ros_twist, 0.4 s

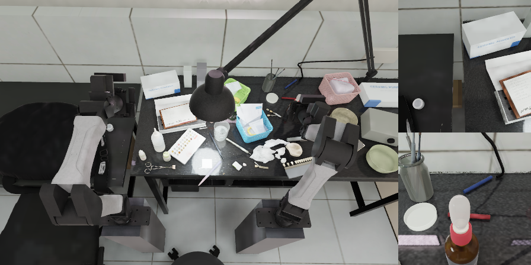R 464 -426 34, 91 1 -40, 0 -100 -1, 64. L 330 303 211, 72 0 -69, -1 -100 -1, 74. Camera -185 24 929, 51 0 -86, 1 -100 1

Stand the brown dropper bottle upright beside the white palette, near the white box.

right_twist: {linear: {x: 0.029, y: 0.001, z: -0.018}, angular: {x: 0.01, y: 0.00, z: -0.01}}
right_gripper: {position: 0.064}
left_twist: {linear: {x: 0.000, y: 0.000, z: 0.000}, angular: {x: 0.00, y: 0.00, z: 0.00}}
left_gripper: {position: 0.074}
